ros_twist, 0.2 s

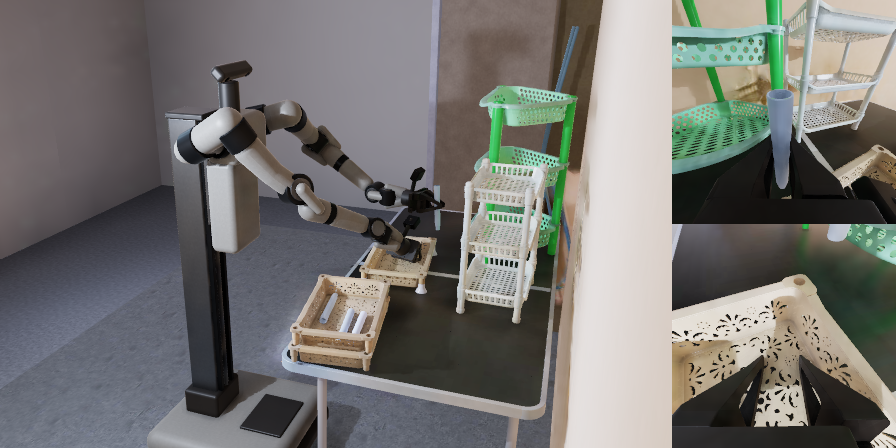R 488 268 17, 25 75 -61, 95 -31 1, 42. L 554 331 182, 95 -32 0, -32 -95 0, 15. Camera 918 -1653 842, -32 88 -34, 94 34 0

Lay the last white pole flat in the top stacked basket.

right_twist: {linear: {x: 0.002, y: 0.000, z: 0.000}, angular: {x: 0.00, y: 0.00, z: 0.00}}
right_gripper: {position: 0.042}
left_twist: {linear: {x: 0.002, y: -0.001, z: 0.000}, angular: {x: 0.01, y: 0.00, z: 0.03}}
left_gripper: {position: 0.000}
